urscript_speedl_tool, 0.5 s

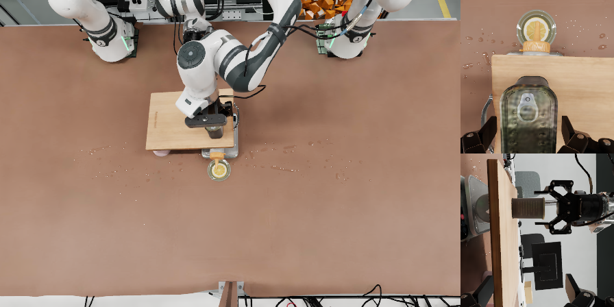R -171 903 628, 0 -4 -100, -7 -100 4, 85. L -75 883 420, 7 100 -1, -100 7 -2, 79. Camera 1063, -2 95 32, 100 2 0

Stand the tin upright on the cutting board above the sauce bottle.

speedl(in_tool([0.000, 0.000, 0.000, 0.00, 0.00, 0.00]), a=5) # right
rq_move(0) # right
speedl(in_tool([-0.001, -0.001, 0.001, 0.00, 0.00, 0.00]), a=5) # left
rq_move(14) # left
